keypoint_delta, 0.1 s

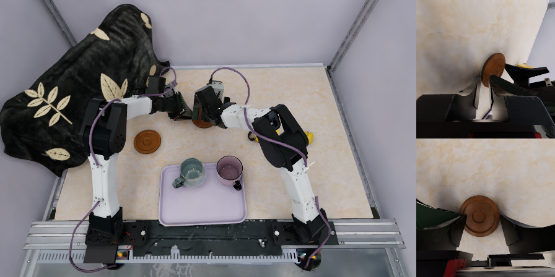R -22 828 584, -13 68 73, 98 18 1, 86. L -95 834 584, 66 66 37, 70 -71 2, 20. Camera 855, -2 87 49, 100 2 0

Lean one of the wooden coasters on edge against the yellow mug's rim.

R508493501468507464470535471 L512500501503498498504498500
